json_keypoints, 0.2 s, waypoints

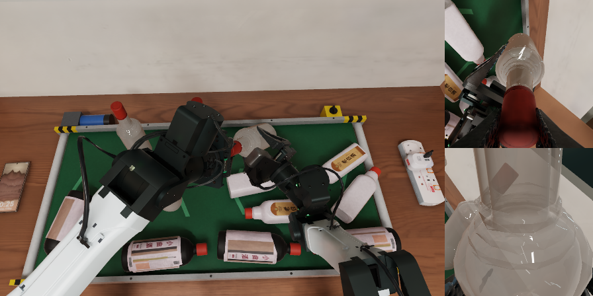R 427 -97 231, 79 61 2, 42 -58 69, 66. L 357 -40 320, 55 -44 -71, 76 -9 65, 28. Camera 78 -37 843, 48 1 -88, -1 -100 -2
{"right": {"points": [332.1, -170.1, 228.1, 409.1, -72.1, 201.1, 445.8, -122.5, 260.9]}, "left": {"points": [290.8, 13.0, 405.3, 375.2, -42.2, 335.9, 338.7, -38.0, 304.8]}}

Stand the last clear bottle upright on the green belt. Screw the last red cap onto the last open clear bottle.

{"right": {"points": [331.8, -170.0, 228.1, 416.6, -83.1, 215.2, 436.2, -109.3, 246.6]}, "left": {"points": [298.0, 7.3, 395.6, 371.6, -46.3, 316.8, 356.4, -44.5, 304.0]}}
